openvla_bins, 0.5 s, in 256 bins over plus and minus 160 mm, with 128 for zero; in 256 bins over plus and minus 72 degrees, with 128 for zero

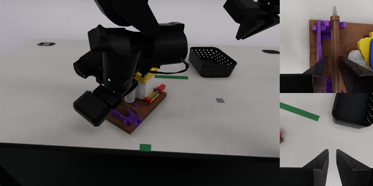R 266 -149 389, -14 48 87, 96 -16 24, 14. L -61 17 382, -20 47 86, 58 -65 49, 19. Camera 301, 2 -80 -60

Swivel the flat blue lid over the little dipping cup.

128 128 128 128 128 128 42 130 119 112 128 128 128 55
